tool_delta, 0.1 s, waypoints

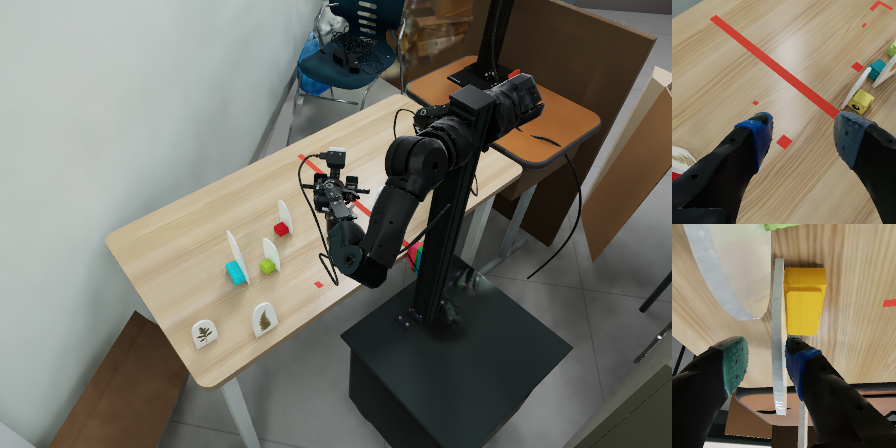R 318 972 1145, 33 93 15, -48 3 88, 22. L 7 831 911, 11 50 86, 99 0 -12, 39. Camera 1048, 0 74 68, 100 0 0

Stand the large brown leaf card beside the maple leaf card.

R498505470498500502501 L500500500500500500501
